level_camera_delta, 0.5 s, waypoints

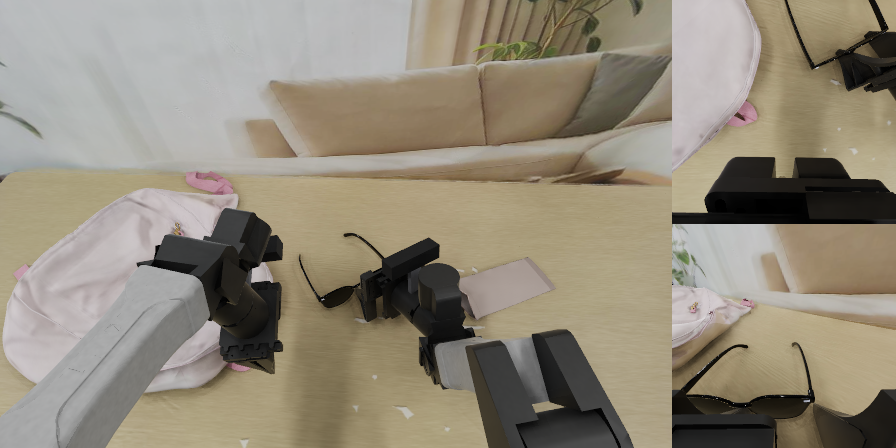R 30 687 465, -52 23 82, 85 9 51, 74. L -130 586 264, 15 97 19, 99 -15 -1, 0. Camera 700, -5 74 67, 100 6 0

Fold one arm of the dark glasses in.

R497499498501498500472 L500500500
